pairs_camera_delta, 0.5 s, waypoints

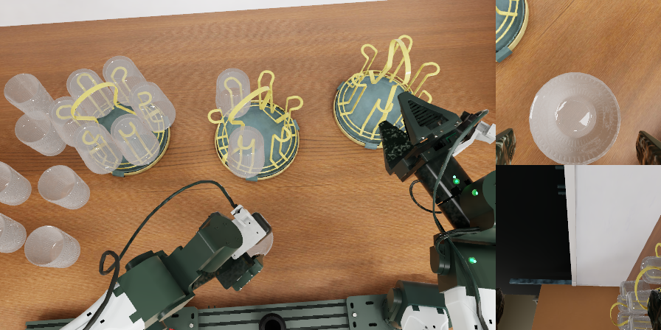R 222 -75 623, -48 -82 30, 2 33 94, 93. L -6 141 764, 49 -10 86, 64 72 -28, 79. Camera 903, -2 -34 -94

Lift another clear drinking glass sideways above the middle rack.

R: rotation rx=-0.3 ry=+0.3 rz=-0.1 grip=+1 | L: position x=+8 y=+8 z=+47 rotation rx=-1.9 ry=-2.2 rz=+0.8 grip=-1
